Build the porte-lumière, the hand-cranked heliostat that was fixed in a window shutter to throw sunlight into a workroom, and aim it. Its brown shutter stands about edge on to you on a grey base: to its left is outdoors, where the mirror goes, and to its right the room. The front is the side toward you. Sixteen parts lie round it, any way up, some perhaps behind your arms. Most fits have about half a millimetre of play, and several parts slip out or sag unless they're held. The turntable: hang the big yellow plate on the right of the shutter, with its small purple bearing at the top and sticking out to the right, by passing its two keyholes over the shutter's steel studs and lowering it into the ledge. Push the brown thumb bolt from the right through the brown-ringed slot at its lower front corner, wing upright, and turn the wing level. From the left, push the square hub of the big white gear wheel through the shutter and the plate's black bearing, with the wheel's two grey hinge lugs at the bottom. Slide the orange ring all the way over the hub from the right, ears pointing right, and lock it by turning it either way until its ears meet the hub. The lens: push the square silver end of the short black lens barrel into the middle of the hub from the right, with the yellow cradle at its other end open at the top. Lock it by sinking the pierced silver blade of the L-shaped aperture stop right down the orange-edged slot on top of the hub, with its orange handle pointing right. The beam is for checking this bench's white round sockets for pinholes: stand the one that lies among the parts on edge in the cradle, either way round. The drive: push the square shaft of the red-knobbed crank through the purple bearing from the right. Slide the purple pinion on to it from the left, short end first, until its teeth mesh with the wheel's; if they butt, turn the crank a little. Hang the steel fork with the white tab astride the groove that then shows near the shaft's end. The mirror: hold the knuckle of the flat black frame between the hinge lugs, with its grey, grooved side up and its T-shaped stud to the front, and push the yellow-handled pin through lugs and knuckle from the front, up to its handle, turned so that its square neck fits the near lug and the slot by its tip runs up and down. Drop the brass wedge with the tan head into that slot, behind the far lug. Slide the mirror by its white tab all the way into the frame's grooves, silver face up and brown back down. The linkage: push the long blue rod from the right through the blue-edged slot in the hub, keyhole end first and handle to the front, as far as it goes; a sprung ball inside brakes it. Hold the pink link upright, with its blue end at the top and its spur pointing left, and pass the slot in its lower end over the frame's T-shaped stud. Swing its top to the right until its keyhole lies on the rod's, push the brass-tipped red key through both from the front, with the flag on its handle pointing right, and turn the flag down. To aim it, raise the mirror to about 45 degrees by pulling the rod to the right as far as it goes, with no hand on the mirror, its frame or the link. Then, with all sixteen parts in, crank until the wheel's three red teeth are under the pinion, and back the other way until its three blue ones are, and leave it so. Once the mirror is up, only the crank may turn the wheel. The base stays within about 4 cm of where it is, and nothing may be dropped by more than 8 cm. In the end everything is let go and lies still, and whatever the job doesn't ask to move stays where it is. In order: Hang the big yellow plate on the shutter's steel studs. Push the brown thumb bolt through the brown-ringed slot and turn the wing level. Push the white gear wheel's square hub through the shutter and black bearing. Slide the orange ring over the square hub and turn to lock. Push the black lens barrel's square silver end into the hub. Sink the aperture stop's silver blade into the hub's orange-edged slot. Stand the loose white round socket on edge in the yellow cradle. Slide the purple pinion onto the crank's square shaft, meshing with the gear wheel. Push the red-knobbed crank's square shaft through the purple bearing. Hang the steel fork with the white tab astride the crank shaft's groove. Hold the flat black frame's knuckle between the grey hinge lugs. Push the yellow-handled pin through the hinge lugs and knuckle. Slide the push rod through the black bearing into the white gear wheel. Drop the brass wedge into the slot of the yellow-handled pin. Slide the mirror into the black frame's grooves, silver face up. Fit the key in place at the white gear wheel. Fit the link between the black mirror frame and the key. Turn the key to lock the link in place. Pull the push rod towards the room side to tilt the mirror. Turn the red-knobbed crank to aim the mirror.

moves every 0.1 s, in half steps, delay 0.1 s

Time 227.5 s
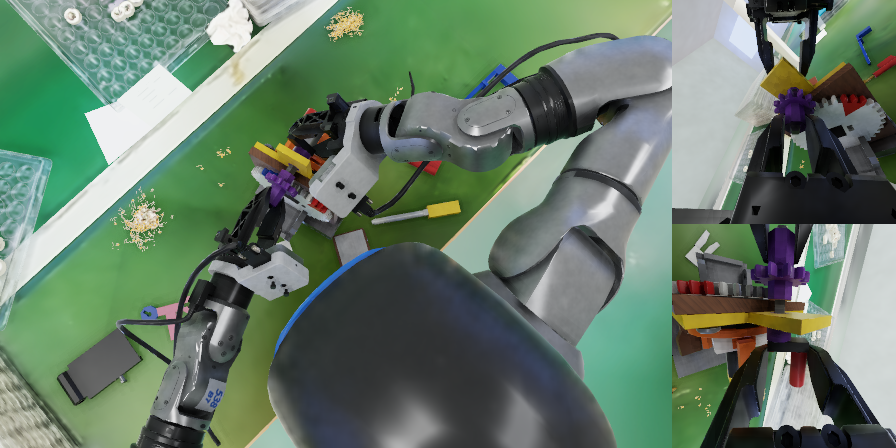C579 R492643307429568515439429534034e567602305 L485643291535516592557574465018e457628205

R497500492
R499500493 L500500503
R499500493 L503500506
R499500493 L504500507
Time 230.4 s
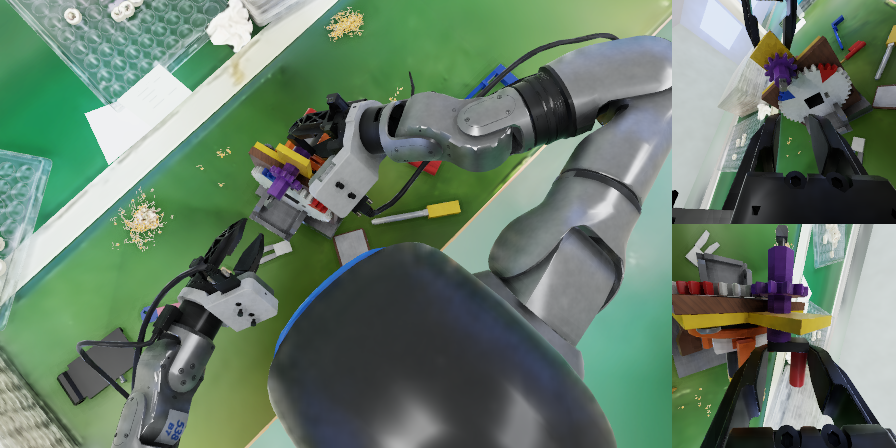C579 R492643307429568515439429534034e567602305 L477648281540533585552568448027e455619199

R499500493 L450550476456508496500
R499500493 L452550478455508495500
R499500493 L463552483455508492500
R499500493 L473554488456508491500
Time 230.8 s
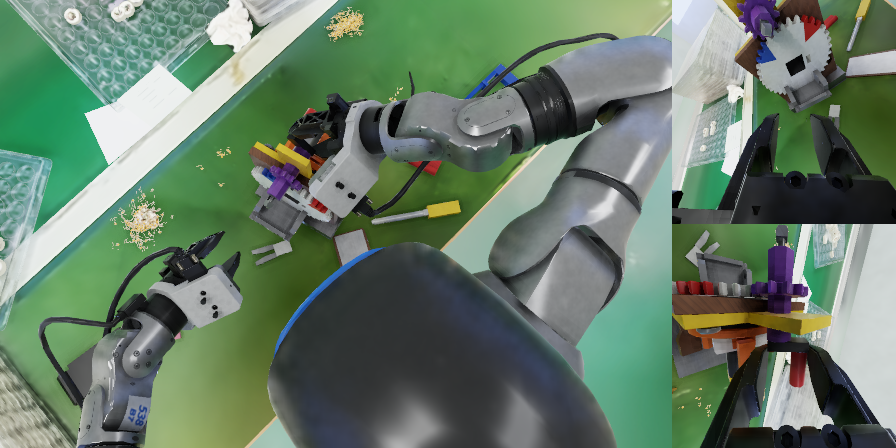C579 R492643307429568515439429534034e567602305 L469656278546554570548551429030e453618203

R497500492 L487558493457508489500
R499500493 L496560496456508491500
R499500493 L511562500456510491500
R499500493 L517560500459510493500
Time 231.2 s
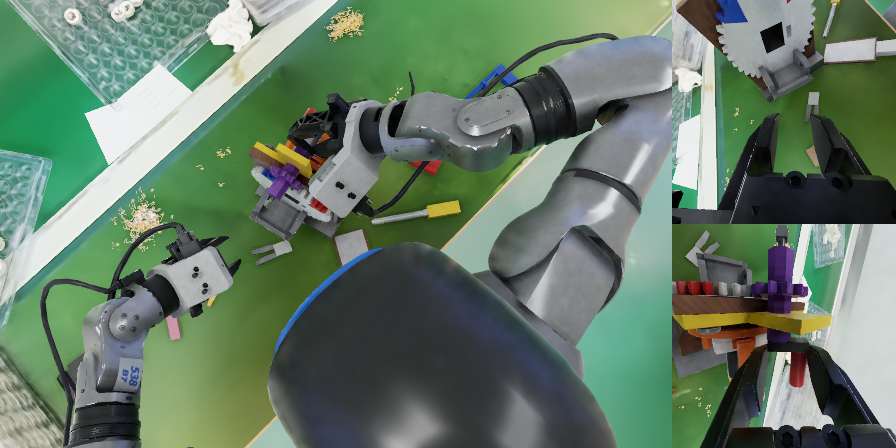C579 R491643307429568515439429534034e567602305 L469666277555566551544528415030e452621211

R499500493 L510542498470506496500
R499500493 L507532499476506502500
R499500493 L510528501479506504500
R499500493 L514526503480506503500
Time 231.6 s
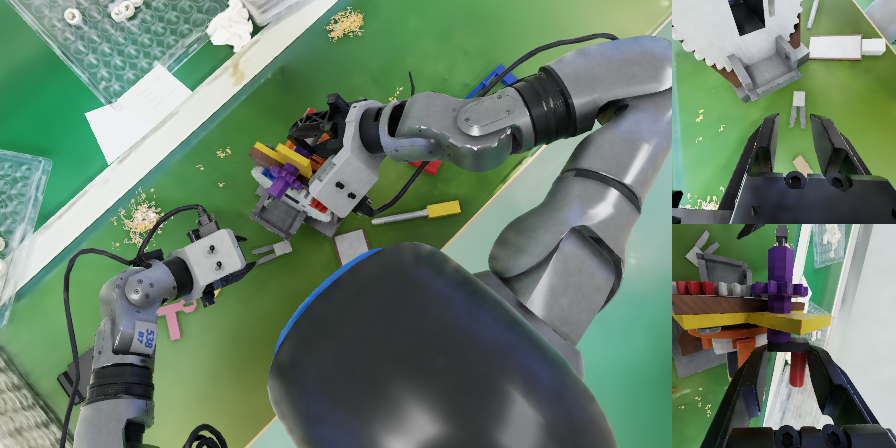C579 R491643307429568515439429534034e567602305 L474673278560572535540511409030e453624219

R499500493 L508524500483504503500
R499500493 L504518501486504503500
R499500493 L501514501492502503500
R499500493 L500514503e509512508
